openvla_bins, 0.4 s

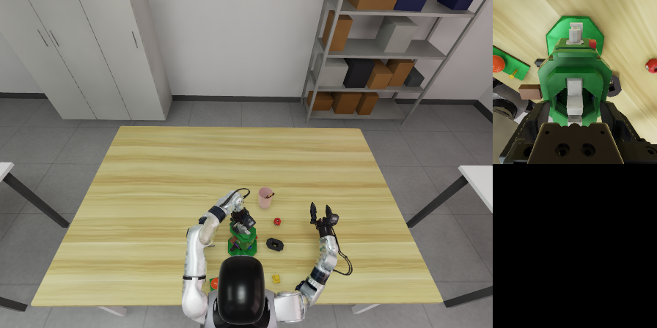R 305 175 984, -1 -81 58, -93 -20 -30, 66. L -15 262 979, 17 77 62, 67 -55 49, 58. Camera 1116, 3 -65 -76

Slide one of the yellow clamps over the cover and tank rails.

128 128 128 128 128 128 200 128 128 128 127 128 128 222
